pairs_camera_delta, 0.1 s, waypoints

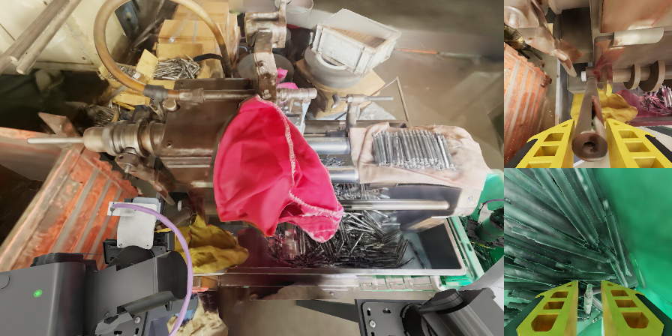R 793 257 822, 33 53 78, 81 26 -53, 19. L -185 127 452, -2 -23 97, 100 6 3, 26. Camera 539, -1 -48 -88

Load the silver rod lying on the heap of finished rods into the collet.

R: position x=+0 y=-1 z=+0 rotation rx=+0.0 ry=+0.1 rz=+0.2 grip=-18 | L: position x=+0 y=+0 z=+1 rotation rx=+0.1 ry=+0.1 rz=-0.2 grip=-26
